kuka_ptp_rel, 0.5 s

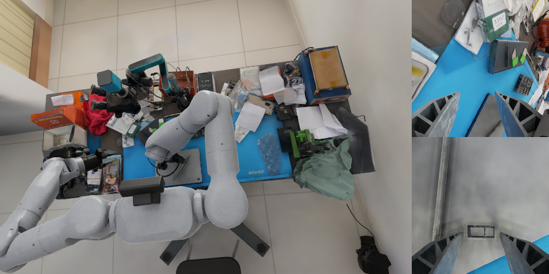R joints 4 -88 -38 -106 25 34 41, 230 49 25, 0 1 -100, 51 86 1, 40. L joints 13 16 23 -107 -141 46 2, 265 319 101, 30 -61 -74, 47 -58 67, 39. Camera 15 -232 1143, 26 10 -96, -11 -98 -14

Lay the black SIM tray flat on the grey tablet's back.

R: PTP_REL {A1 1.77, A2 0.81, A3 1.14, A4 -1.79, A5 0.58, A6 0.43, A7 0.62}
R: GRIP(38.7)
L: GRIP(39.2)
